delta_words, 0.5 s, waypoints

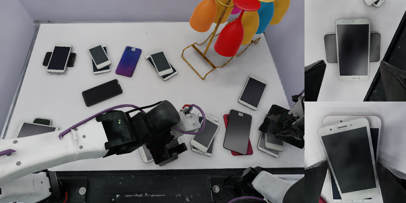R 452 685 196, 21 88 42, 89 0 -45, 77. L 37 597 151, 53 82 21, 37 0 -93, 90. Camera 704, 1 91 42, 100 -1 0

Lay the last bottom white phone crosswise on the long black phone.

R left 1 up 58 away 9 tipaway 1 cw 1 open 14 L left 81 up 10 away 6 tipnear 2 ccw 17 tipleft 3 open 1
